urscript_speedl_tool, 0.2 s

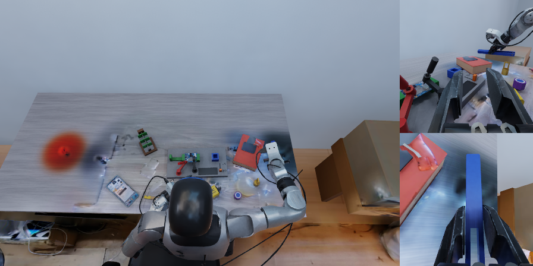R 343 974 431, 29 67 68, 90 -44 5, 18. L -52 941 304, 80 -20 57, 58 -4 -82, 26. Camera 1049, -2 87 50, 100 2 0

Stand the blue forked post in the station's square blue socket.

speedl(in_tool([0.105, -0.044, -0.040, -0.52, 0.21, -1.11]), a=5) # right
rq_move(255) # right
speedl(in_tool([0.000, 0.000, 0.000, 0.00, 0.00, 0.00]), a=5) # left
rq_move(170) # left
